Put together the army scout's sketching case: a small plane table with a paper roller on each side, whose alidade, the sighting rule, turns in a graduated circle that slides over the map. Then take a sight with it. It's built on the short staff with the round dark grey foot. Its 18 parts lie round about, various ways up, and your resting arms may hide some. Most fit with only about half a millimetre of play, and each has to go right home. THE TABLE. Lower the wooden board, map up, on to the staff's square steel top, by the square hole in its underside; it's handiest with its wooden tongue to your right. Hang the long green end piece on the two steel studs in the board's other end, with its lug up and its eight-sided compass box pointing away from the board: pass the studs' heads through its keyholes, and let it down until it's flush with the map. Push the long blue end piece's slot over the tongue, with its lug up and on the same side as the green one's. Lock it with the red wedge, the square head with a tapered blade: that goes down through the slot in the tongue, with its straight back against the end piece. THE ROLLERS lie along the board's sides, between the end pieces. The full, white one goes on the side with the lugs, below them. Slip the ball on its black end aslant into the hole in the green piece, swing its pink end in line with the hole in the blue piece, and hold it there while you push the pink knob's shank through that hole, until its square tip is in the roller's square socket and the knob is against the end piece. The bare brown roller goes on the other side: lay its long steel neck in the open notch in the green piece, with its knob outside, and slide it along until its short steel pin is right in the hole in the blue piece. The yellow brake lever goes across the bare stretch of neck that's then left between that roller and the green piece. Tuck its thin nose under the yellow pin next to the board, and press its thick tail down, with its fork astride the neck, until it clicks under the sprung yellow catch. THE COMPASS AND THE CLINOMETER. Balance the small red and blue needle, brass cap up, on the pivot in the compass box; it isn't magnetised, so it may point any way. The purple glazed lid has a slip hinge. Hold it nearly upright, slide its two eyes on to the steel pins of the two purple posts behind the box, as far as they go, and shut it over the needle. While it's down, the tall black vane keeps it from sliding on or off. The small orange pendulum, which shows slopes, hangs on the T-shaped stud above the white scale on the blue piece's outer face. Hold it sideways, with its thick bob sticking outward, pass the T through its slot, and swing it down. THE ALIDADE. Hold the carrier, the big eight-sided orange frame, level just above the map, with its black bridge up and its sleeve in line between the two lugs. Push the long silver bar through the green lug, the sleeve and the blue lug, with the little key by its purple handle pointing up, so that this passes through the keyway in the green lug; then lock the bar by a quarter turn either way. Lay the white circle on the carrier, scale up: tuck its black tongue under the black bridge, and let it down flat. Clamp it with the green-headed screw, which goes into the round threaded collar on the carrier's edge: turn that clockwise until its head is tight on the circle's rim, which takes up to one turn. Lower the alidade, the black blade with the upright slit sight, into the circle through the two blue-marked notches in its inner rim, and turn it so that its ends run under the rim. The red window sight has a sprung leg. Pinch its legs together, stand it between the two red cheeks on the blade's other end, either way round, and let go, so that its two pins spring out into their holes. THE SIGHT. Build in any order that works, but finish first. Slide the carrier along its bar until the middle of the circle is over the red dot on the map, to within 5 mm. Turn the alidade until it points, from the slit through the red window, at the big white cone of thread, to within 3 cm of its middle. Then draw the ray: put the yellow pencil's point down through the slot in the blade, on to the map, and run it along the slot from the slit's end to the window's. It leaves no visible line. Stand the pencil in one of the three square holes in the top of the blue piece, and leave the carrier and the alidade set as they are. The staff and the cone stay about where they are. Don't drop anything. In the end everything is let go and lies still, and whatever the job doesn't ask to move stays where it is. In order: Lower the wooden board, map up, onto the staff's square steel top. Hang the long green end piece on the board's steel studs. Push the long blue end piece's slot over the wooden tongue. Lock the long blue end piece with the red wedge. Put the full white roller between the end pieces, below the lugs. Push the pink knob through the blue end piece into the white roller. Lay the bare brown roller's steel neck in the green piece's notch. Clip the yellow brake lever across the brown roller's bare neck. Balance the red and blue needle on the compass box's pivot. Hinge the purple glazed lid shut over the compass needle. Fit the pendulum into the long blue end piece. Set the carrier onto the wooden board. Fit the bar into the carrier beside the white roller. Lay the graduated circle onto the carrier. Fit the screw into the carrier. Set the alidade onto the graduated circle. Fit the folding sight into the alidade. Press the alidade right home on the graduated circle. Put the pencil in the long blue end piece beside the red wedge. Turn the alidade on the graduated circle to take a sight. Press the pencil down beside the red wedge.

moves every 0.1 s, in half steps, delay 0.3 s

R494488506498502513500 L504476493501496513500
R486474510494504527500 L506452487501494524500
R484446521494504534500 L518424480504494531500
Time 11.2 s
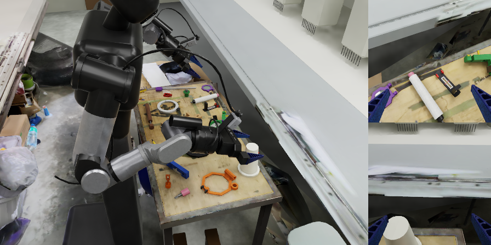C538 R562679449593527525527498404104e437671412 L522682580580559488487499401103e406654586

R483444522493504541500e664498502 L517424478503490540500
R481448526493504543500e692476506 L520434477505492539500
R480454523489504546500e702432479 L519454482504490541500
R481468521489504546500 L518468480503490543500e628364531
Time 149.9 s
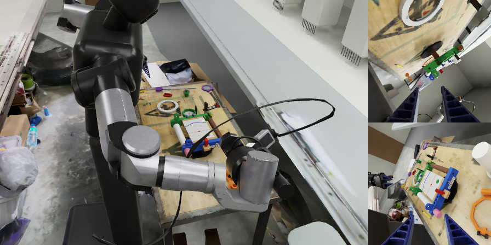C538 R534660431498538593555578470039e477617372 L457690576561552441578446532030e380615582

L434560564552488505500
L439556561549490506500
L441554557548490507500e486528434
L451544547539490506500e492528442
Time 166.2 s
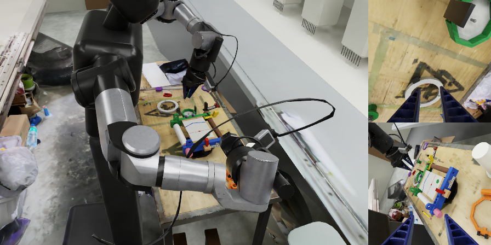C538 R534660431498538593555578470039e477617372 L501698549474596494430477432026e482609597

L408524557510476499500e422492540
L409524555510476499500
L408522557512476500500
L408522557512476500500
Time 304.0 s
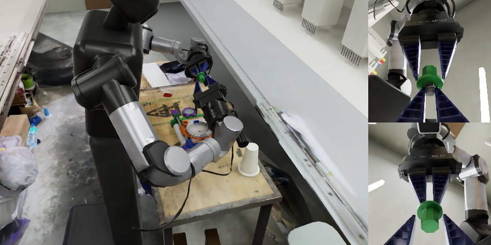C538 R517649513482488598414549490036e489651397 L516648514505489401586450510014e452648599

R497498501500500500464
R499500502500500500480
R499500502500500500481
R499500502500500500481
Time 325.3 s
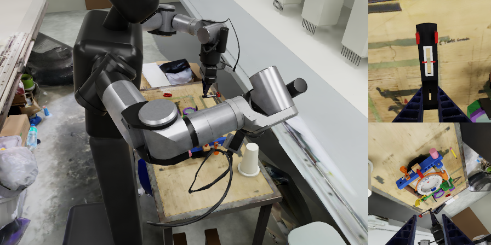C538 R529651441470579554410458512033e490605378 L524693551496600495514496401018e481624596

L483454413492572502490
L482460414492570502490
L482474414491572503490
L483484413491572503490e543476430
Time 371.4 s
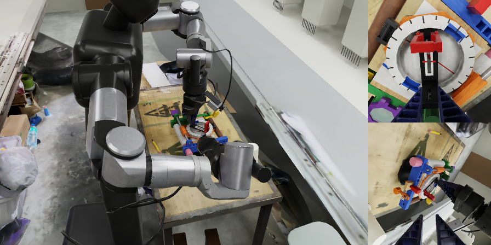C538 R516669437476555580443425535018e468616369 L509693497503600500447502416024e505611558

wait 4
L500490500
L500480500
L500466500
L500456500
L502454501
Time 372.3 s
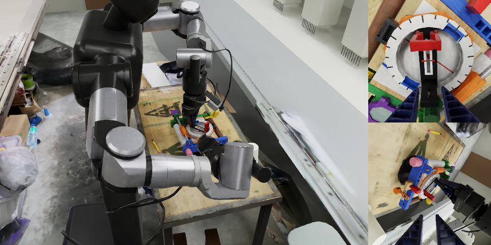C538 R516669437476555580443425535018e468616369 L509692497502600500447502416030e505610559

L502456501
L500474500
L500492500
hold
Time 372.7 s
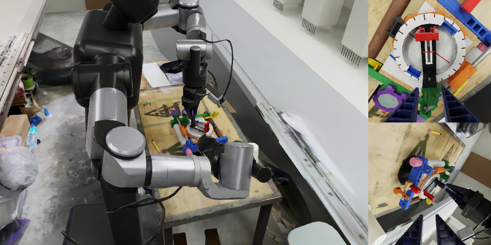C538 R516669437476555580443425535018e468616369 L509684497502600501447502415030e505607559

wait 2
R491508511500484488500 L505494522494486506500
R482518520501468477500 L509490542488470511500
R475522531502456468500 L514486559482456517500
R472524536502448463500 L512484565479452522500
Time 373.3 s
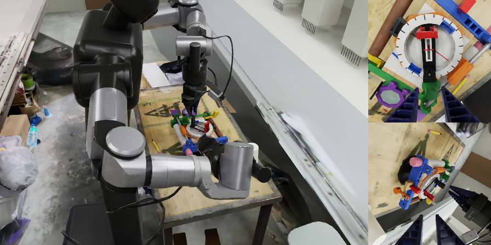C538 R516670437475556579439427532018e469617370 L509682499501600499449500414030e504606564

R470526538505444463500 L517482573479448522500
R472526536506442461500 L518482571479446522500
R472526536506442461500 L520482572479446522500
R472524536508442462500 L521482571477448521500
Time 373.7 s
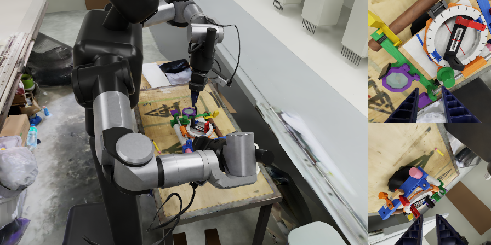C538 R510676444463563568416447504018e475623373 L512678513489598483483482403030e495606582

R472524536512442463500 L521482574477446521500e431512565
R472524536512442463500 L520482575479446522500e433510554
R471526534512440463500 L520482575479446522500
R471524534514438464500e529510521 L523482575479446522500
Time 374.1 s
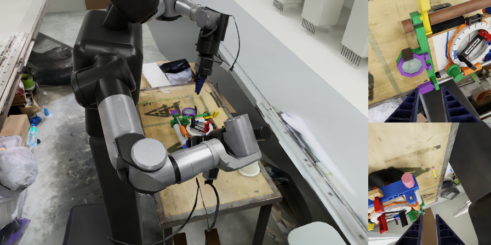C538 R505681450457570557410470468018e480629377 L515675526485592465520468407030e483607596

R471524534516440465500e529506521 L524484577479446522500
R474526533514440464500 L524484577480446520500
R474524533515440467500 L522484576481448518500
R472522532517438466500 L521484574481450518500
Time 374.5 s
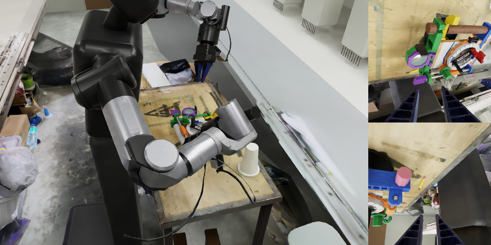C538 R499687458455579543433503426018e486634383 L519670543488581442563461433030e469607606

R472524532517438466500 L517488559485460516500
R471524534518438469500e524504523 L513492546490468512500
R472522532518436469500e524502523 L506496523494484506500
R474524529518436469500 L505500510
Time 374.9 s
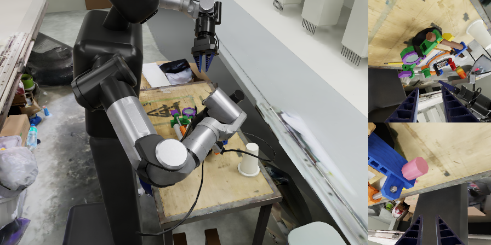C538 R494693464460585533476525406018e491637388 L522667557500571430586465464030e461606610

R472522532520436470500
R473522530520436470500
R472522532520436470500
R472524532520436470500
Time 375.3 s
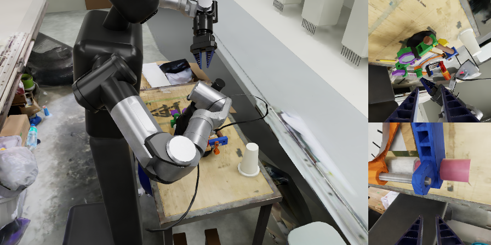C538 R490697470465589528522537410018e494640392 L523666560503570428590466472030e459605610

R472522532521436471500e510508521
R472522532520436473500e510508521
R473522530519434472500
R470522531520434473500
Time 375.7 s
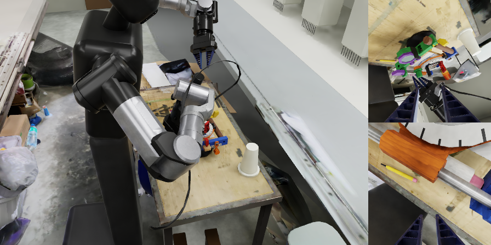C538 R485703477474593528573537443018e496644398 L523666560504569428590466472030e459605610

R470522531520434473500
R470522531520436473500
R471522529519438474500
R473522527516438475500
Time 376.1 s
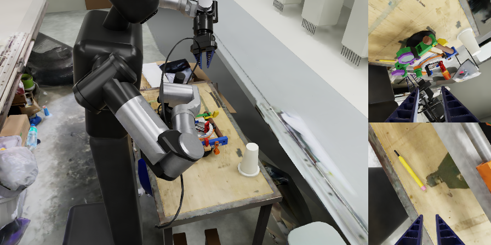C538 R481708483480593530596525485018e497646402 L523666560504569428590466472030e459605610

R476516522513450480500
R486506510507478493500
R494500501
hold
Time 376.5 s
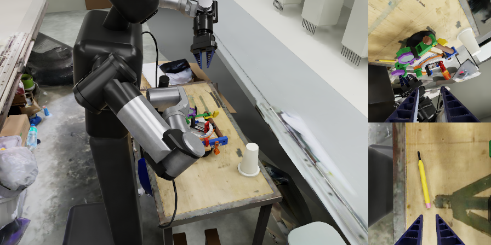C538 R476713489484593534594503535018e497648405 L523666560504569428590466472030e459605610

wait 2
R492520512502494497500
R489542521503490495500
R484546518501492498500
R490540512
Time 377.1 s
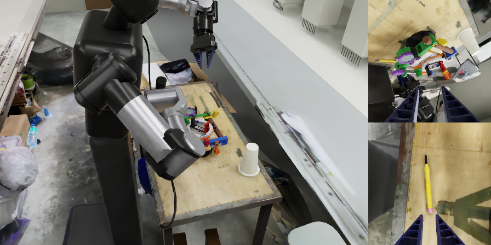C538 R475714491485592536592500539018e497649406 L523666560504569428590466472030e459605610

R491530511
R493526507
R497516505
R498506499
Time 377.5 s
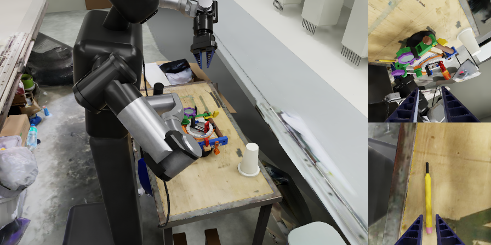C538 R473721494485592536591499542018e495652408 L523666560504569428590466472030e459605610

hold
hold
R500502500500498500483
R500502500500498500483
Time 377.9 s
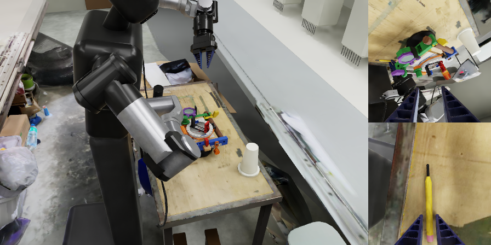C538 R473724495484592536591499542018e495654409 L523666560504569428590466472030e459605610

R498502499500500500494
R498502499500500500494
R500502500500500500494
hold
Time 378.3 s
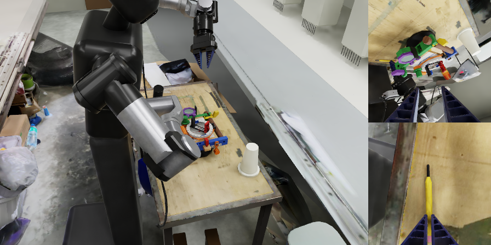C538 R472724495484592536591499543007e495652408 L523666560504569428590466472030e459605610

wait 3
R508478481
R514454464
R532426461
R544414462
R554406476499510504494
R551402488497520512494
R546406503493538522494
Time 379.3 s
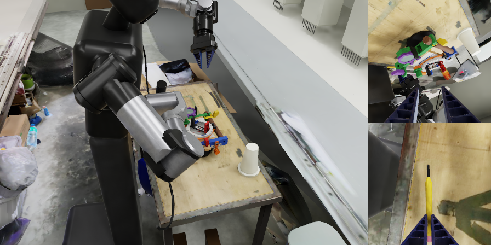C538 R476713487483592535591501542007e498645402 L523666560504569428590466472030e459605610

R537414510489552531494e521472509
R533420512490554534494e514480507
R530424512491556535494
R531434511490556537494
